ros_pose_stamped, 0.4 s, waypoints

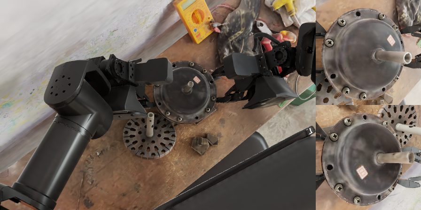R 280 -199 29, 20 63 -75, 95 -31 -1, 48. L 347 -51 42, -24 -41 -88, -88 48 1, 47. Camera 159 33 992, 16 -9 -98, -49 -87 0
right_pose: {position: {x: 0.2799, y: -0.1993, z: 0.0289}, orientation: {x: -0.760, y: -0.547, z: -0.281, w: 0.210}}
right_gripper: {position: 0.0477}
left_pose: {position: {x: 0.3473, y: -0.0515, z: 0.0416}, orientation: {x: 0.494, y: -0.834, z: 0.119, w: 0.214}}
left_gripper: {position: 0.0473}

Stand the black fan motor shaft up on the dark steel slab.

right_pose: {position: {x: 0.2745, y: -0.2197, z: 0.0365}, orientation: {x: -0.761, y: -0.546, z: -0.282, w: 0.210}}
right_gripper: {position: 0.0471}
left_pose: {position: {x: 0.3550, y: -0.0349, z: 0.0546}, orientation: {x: 0.497, y: -0.833, z: 0.119, w: 0.212}}
left_gripper: {position: 0.0464}
